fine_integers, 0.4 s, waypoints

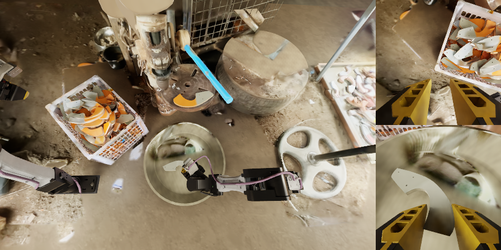R 83 -34 55, 54 50 -67, 68 -73 1, 44. L 354 647 374, 32 -17 -93, -44 -90 1, 33. Camera 8 13 927, 35 -6 -93, -2 -100 6
8347,-3438,5525,-24489,-9697,-10867,4389,35384,64674,37405,29236,-6679,5355,3328

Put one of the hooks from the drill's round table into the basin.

7800,-3289,2971,-24324,-10157,-10747,0,35406,64682,37413,29236,-6680,5364,3386
